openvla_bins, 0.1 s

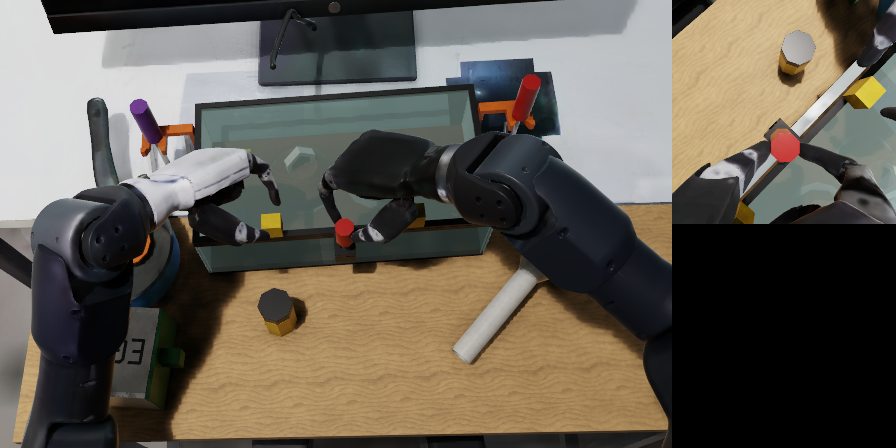R 11 5 791, -25 57 78, -74 -63 22, 19, tips 15 97 170, 16 134 185, 0 93 117, -19 97 120, -36 103 117. L -74 -8 796, 64 47 61, 28 -88 38, 34, tips -3 92 164, -3 145 176, 10 97 112, 24 100 112, 41 104 109. Camera 874, -4 -40 -91

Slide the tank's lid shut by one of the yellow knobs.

128 129 129 128 128 128 0 128 128 128 128 128 128 128 128 128 128 128 128 128 128 128 128 128 128 128 128 128 106 128 128 128 128 128 128 128 128 128 128 128 128 128 128 128
